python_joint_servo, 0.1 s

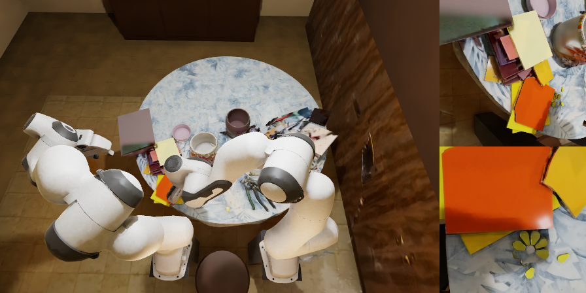R joints 15 21 45 -134 -29 145 67, 239 196 133, 2 -2 -100, 88 -48 3, 24. L joints 5 -10 43 -131 -13 103 98, 313 526 307, 0 -47 -88, -2 -88 47, 78. Camera -106 29 1221, 46 1 -89, 2 -100 0
right.servo_j([0.270, 0.363, 0.782, -2.347, -0.513, 2.535, 1.164])
right.gripper.move(0.024)
left.servo_j([0.091, -0.169, 0.748, -2.292, -0.223, 1.794, 1.707])
left.gripper.move(0.078)

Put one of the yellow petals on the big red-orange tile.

right.servo_j([0.156, 0.433, 0.849, -2.374, -0.630, 2.580, 0.632])
